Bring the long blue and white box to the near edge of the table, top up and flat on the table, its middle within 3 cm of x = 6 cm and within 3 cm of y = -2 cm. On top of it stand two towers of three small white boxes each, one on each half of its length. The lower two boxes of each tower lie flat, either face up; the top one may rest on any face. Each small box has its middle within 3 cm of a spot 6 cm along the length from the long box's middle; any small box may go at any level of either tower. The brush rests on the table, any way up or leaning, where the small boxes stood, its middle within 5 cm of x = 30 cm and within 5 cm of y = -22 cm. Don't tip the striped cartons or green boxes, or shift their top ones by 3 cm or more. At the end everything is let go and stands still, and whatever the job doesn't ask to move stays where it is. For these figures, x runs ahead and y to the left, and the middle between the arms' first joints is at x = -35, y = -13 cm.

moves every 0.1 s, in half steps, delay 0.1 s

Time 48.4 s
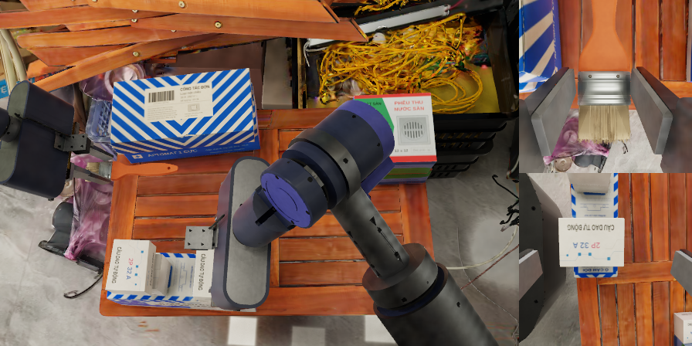C568 R477666289469595506505496600091e558630232 L422689329546589501502500400036e351630249

R585556601503500482500
R580566602503500479500
R580568602503500479500
R580564602503500479500
R582564601503502479500
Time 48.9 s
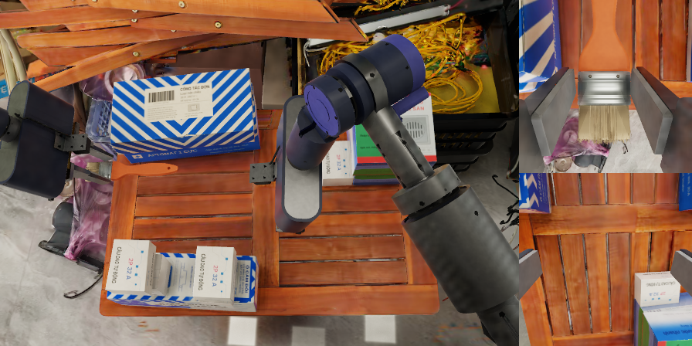C568 R498681316486599507504493600091e564622244 L422689329546589501502500400036e351630249

R575560596503502482500
R571558589501500486500
R550540565501500492500
R532524544502500496500
R513510521
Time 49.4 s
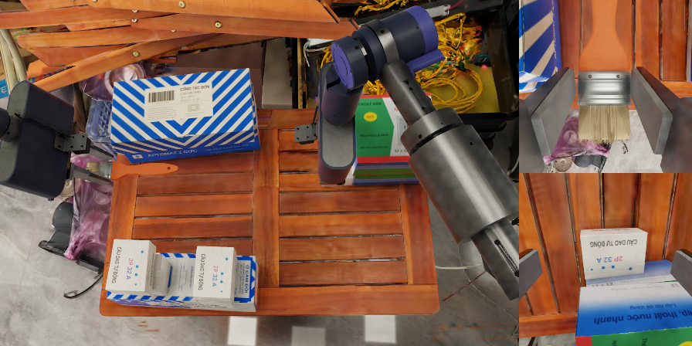C568 R516696337499600509503491600091e562612255 L422689329546589501502500400036e351630249

R502500506
R500500500
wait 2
R501522502500498500500
R504544505500494500500
R504548505499492498500
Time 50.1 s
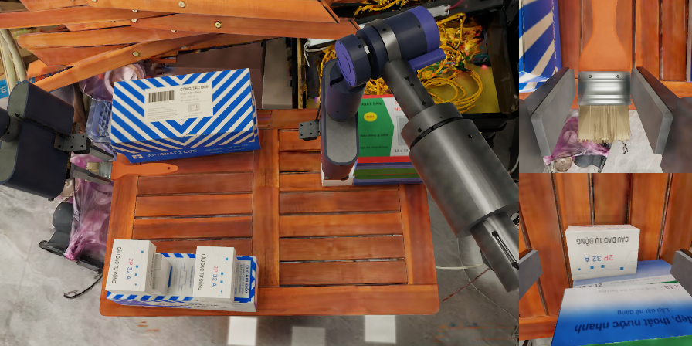C568 R517699339499600510502490600091e561610256 L422689329546589501502500400036e351630249

R503544503499494498500
R500522503
R500506500
hold
hold
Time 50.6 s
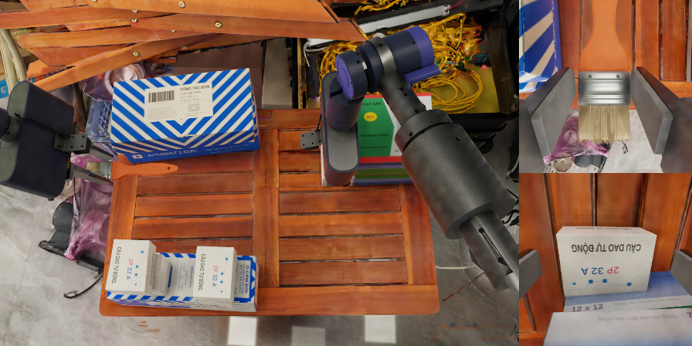C568 R518707339500600509498491600091e558608257 L422689329546589501502500400036e351630249

hold
R500510500
R500518503
R498526504
R498528504
R498526504
R498526504
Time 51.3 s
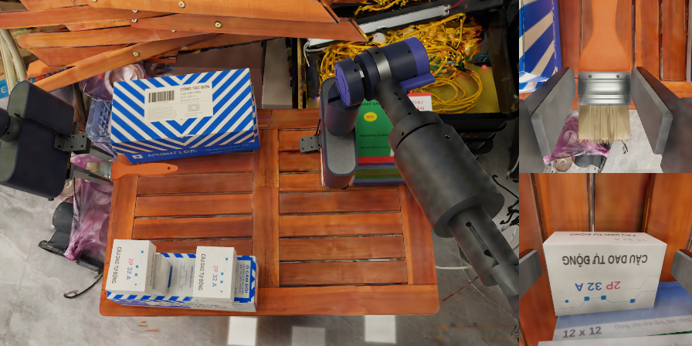C568 R518713340500600509498491600091e554605258 L422689329546589501502500400036e351630249

R497514503
R496500501e502504499
Re509512495
hold
hold
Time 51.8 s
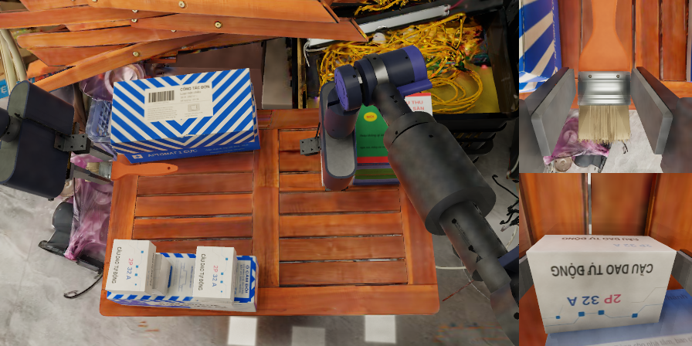C568 R518715341500600509498491600091e550602259 L422689329546589501502500400036e351630249

hold
hold
hold
hold
hold
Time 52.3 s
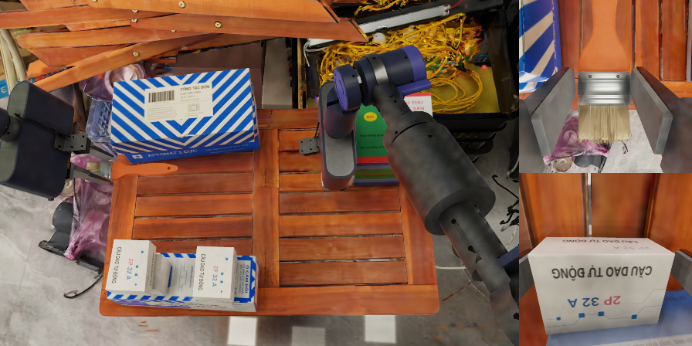C568 R518715341500600509498491600091e550602259 L422689329546589501502500400036e351630249

R500500500500500500460e511510498
R500500500500500500460e511510498
R501500502502498499460
R500500500500498500460
R497498497500500500460
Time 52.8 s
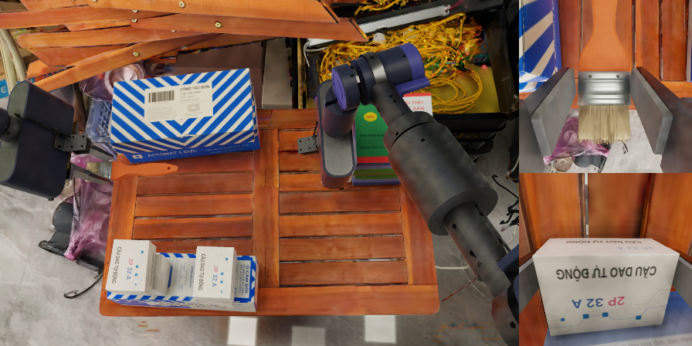C568 R517715341500599510497490599080e552603259 L422689329546589501502500400036e351630249

R483482493
R475468487e526522491
R470440481e534528487
R464412476
R452406454
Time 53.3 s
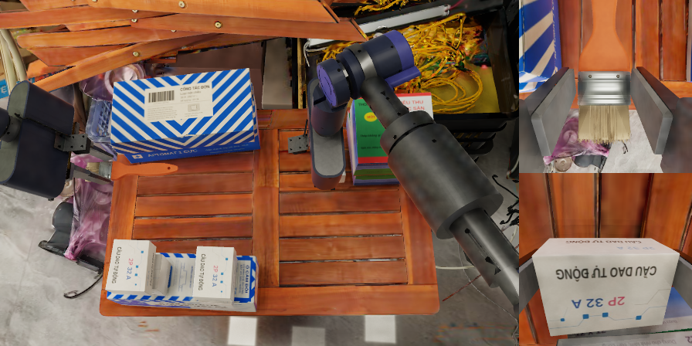C568 R512705338500599510497490599080e557607258 L422689329546589501502500400036e351630249

R438406432
R430418412498500501490
R426426405498502501490e482530470
R423436395e464528465
R415442389497500500490
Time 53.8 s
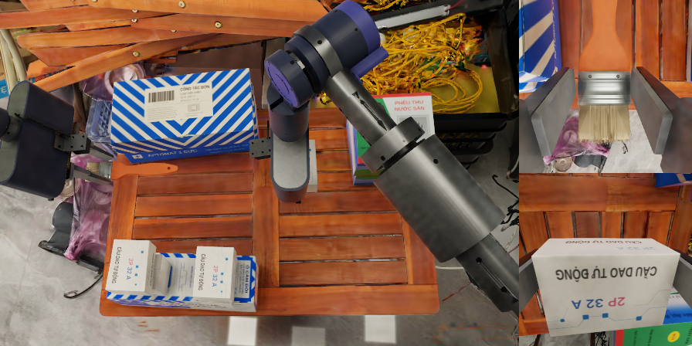C568 R497680323500599511501489599080e560612254 L422689329546589501502500400036e351630249

R414456384497500500490
R411466381497500500490
R410482377
R407494377499496498490e437518448
R427520397e450520451
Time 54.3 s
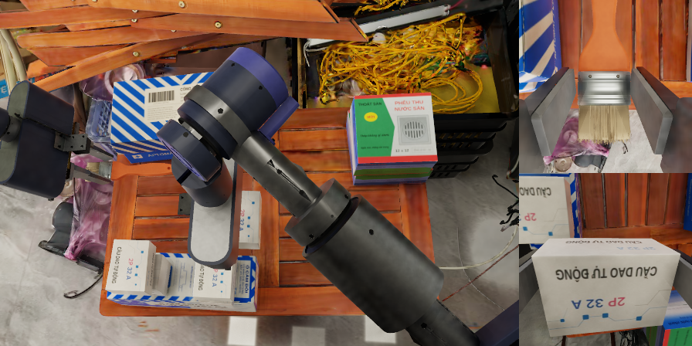C568 R474669295500599511506489599080e548617245 L422689329546589501502500400036e351630249

R444540419497496500490
R472542453
R489536472
R495522478
R496510480
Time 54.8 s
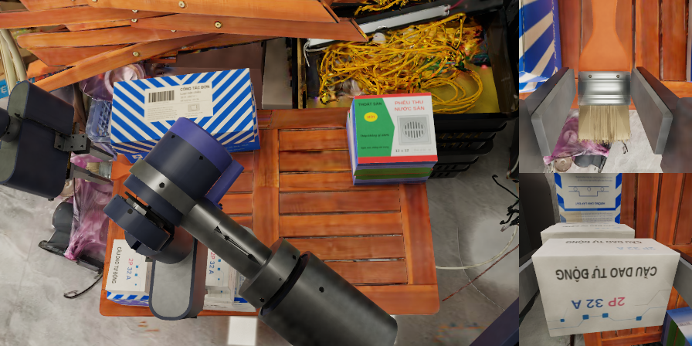C568 R467676286500600510506490599080e541620238 L422689329546589501502500400036e351630249

R496506480
R494506481
R497502487
R498502491
R499502496
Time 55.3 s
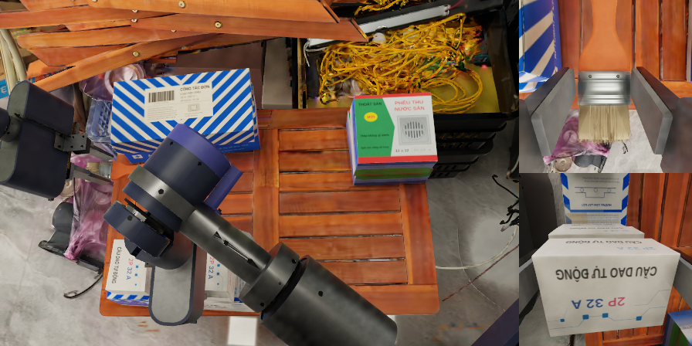C568 R467677285500600510504491599080e542620238 L422689329546589501502500400036e351630249

hold
hold
hold
R499500498500500500514
R500498500500500500511
R500476497500500500508 L503500500
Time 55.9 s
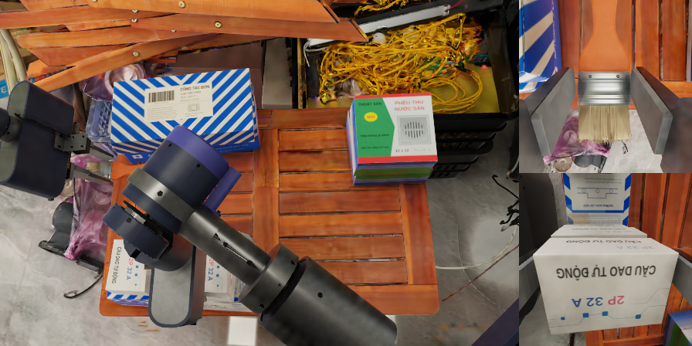C568 R467677284500600509504491599087e542620238 L422689329546589501502500400036e351630249

R503454495 L506500500
R542442493 L526496496500496500490
R581438493 L549494492500492500490
R615464496 L588490485502482499490
R631488496 L613488482502474499490
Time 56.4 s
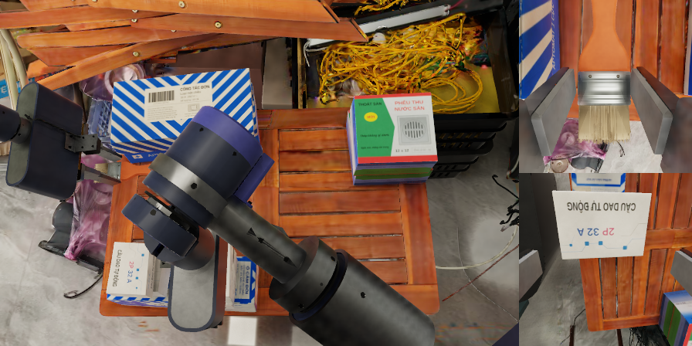C568 R481664283500600510503490599091e553622240 L431688328545589505511500401036e357631248

R639498496 L632490479502472499490
R639498496 L636492483500470500490
R639498496 L640496488500466500490
R639498496 L639502493502462499490
R639498496 L638508500502450499490
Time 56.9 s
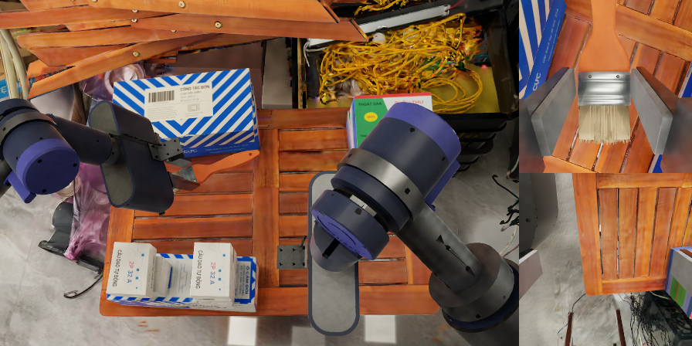C568 R513663282500600510503490599091e578629238 L462687324542589517538499408036e378633243

R639498496 L634516506500436500490
R629498497 L625532511501440502490e603460503
R619498498 L619544516503448500490e598444522
R585498498 L566564522503462500490
R557498499 L527578522502472499490
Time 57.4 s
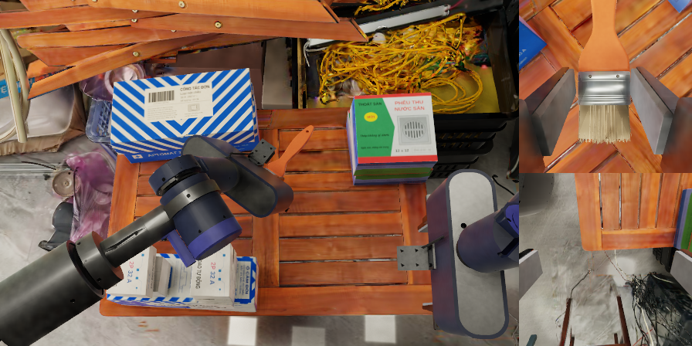C568 R546662281500600509504491599091e604630231 L494696327528589536580499440036e404625241

R526500499 L508574512500484500490
R507500499 L504558507e518476518
L503540503e508480519
L500530503
L500522503
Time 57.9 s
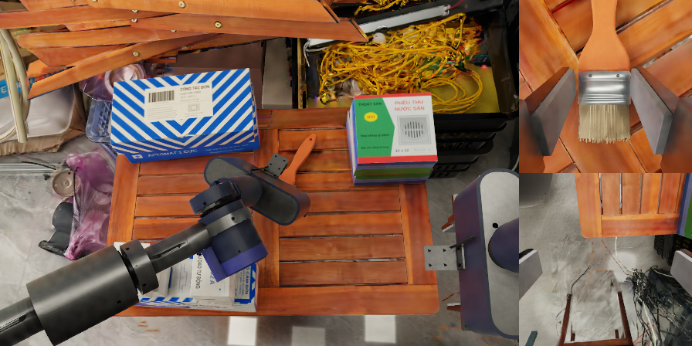C568 R551662281501600509504491599091e610630229 L496713329525589539585499448036e411619244

L501518502
L503508500
hold
hold
hold
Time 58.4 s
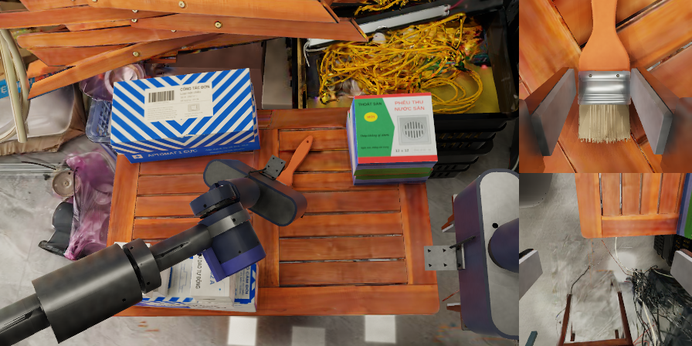C568 R551662281501600509504491599091e609630229 L495716330524589539585499448036e413618244

hold
L500498500500498500521
L500498500500498500521
L502474499500500500515
L499450498
L497414497
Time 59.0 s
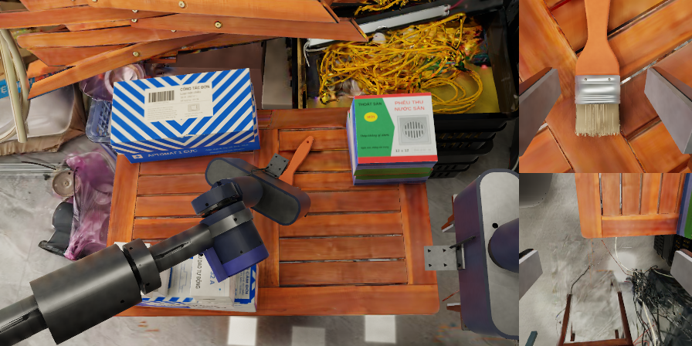C568 R551662281501600509504491599091e609630229 L497711329525589539585499448057e411618245

L495390497e454510526
L476378494e438510535
L454378492500502503500
L414408489498508504500
L383436484497512503500
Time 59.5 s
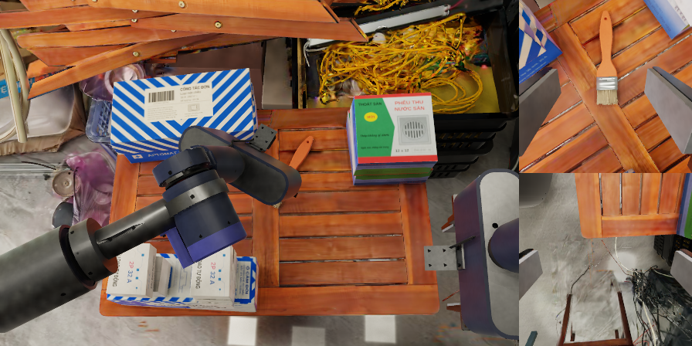C568 R551662281501600509504491599091e609630229 L490681328525589539584500446057e397622249

L364462483494514505500
L364470483494516505500e382520510
L358474485494516505500e380514505
L358478488494516505500
L359480489494514505500
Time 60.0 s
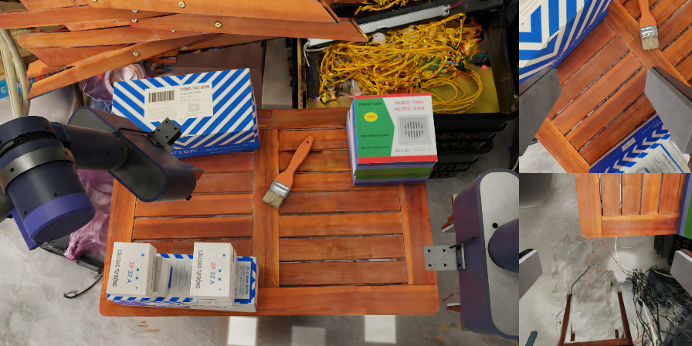C568 R551662281501600509504491599091e609630229 L456671323527591530575500433057e369629251

L359482492495514504500
L367486493495512504500
L376488494495510504500
L411490495497506503500
L439494497
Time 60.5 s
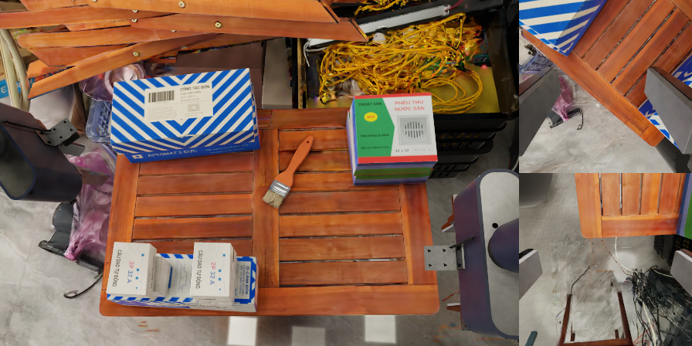C568 R551662281501600509504491599091e609630229 L420666322526594524566500425057e344628249

L472498498
L489502499
hold
hold
hold
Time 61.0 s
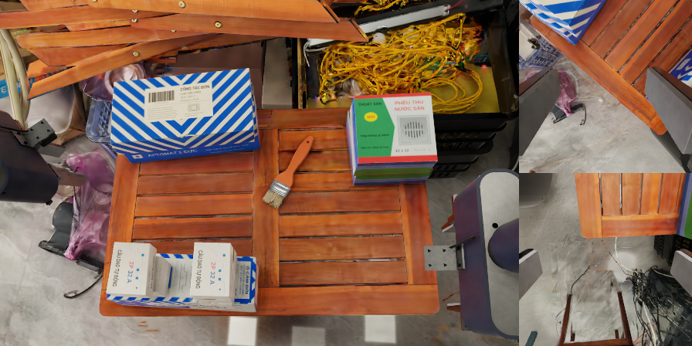C568 R551662281501600509504491599091e609630229 L418666321527594523566500424057e339628247

hold
hold
hold
hold
hold
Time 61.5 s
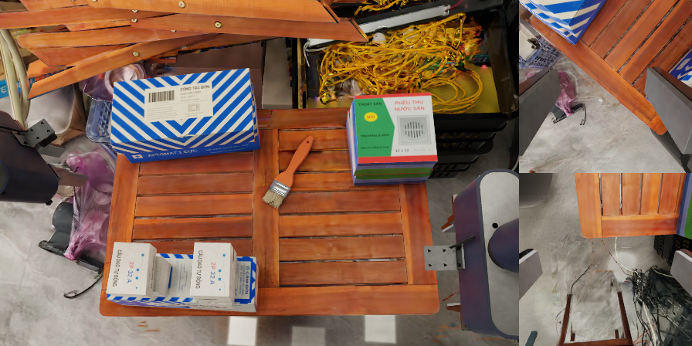C568 R551662281501600509504491599091e609630229 L418666321527594523566500424057e339628247

hold
hold
hold
hold
hold
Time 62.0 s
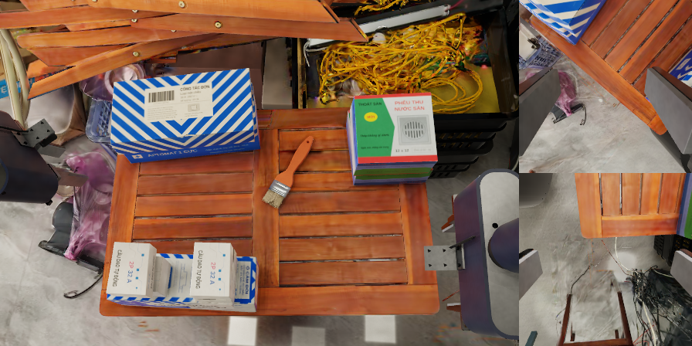C568 R551662281501600509504491599091e609630229 L418666321527594523566500424057e339628247

done
